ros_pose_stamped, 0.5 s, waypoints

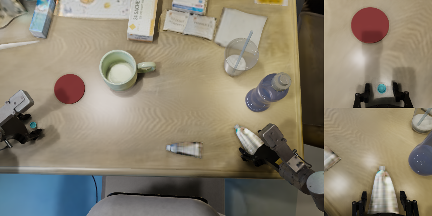R 256 -249 20, 50 46 -73, 68 -74 1, 66. L 292 372 22, 31 -37 -88, -76 -65 0, 47. Camera 132 1 1109, 20 0 -98, 2 -100 0
right_pose: {position: {x: 0.2555, y: -0.2485, z: 0.0204}, orientation: {x: -0.867, y: -0.339, z: -0.342, w: 0.129}}
right_gripper: {position: 0.0662}
left_pose: {position: {x: 0.2924, y: 0.3717, z: 0.0225}, orientation: {x: 0.881, y: -0.404, z: 0.225, w: 0.105}}
left_gripper: {position: 0.0469}

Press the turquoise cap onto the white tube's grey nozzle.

right_pose: {position: {x: 0.2608, y: -0.2447, z: 0.0156}, orientation: {x: -0.867, y: -0.338, z: -0.343, w: 0.130}}
right_gripper: {position: 0.0142}
left_pose: {position: {x: 0.2947, y: 0.3692, z: 0.0146}, orientation: {x: 0.881, y: -0.404, z: 0.224, w: 0.105}}
left_gripper: {position: 0.0000}
